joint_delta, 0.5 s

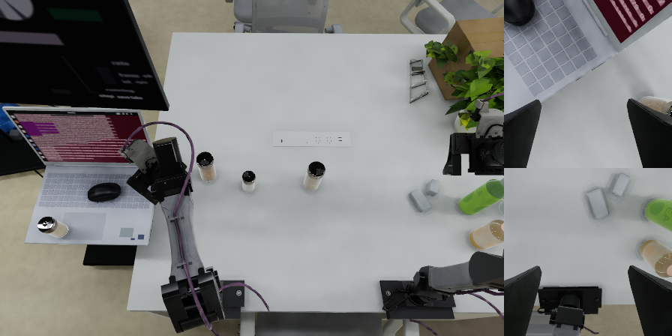R joints -12 85 109 -88 -4 -11, 267 -359 315, 45 -2 -89, 0 -100 2, 87. L joints 16 69 61 -38 -28 -32, 285 456 209, 45 61 -65, 84 -55 6, 86. Camera -124 193 1064, 46 -1 -89, 0 -100 1

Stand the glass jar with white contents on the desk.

L698506517484625611501
